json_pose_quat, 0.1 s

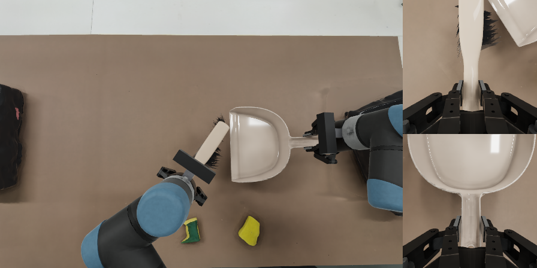R 532 -321 158, 0 22 -97, 100 -1 0, 28. L 429 28 179, 12 -9 -99, -57 -82 0, 21. Camera 449 2 874, 15 -2 -99, -2 -100 2
{"right": {"position": [0.532, -0.321, 0.158], "rotation": [0.079, -0.704, -0.701, -0.081], "gripper": 0.028}, "left": {"position": [0.429, 0.028, 0.179], "rotation": [0.024, 0.951, -0.299, 0.073], "gripper": 0.021}}

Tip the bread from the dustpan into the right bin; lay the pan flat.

{"right": {"position": [0.530, -0.282, 0.096], "rotation": [0.081, -0.706, -0.698, -0.082], "gripper": 0.000}, "left": {"position": [0.428, -0.054, 0.160], "gripper": 0.000}}
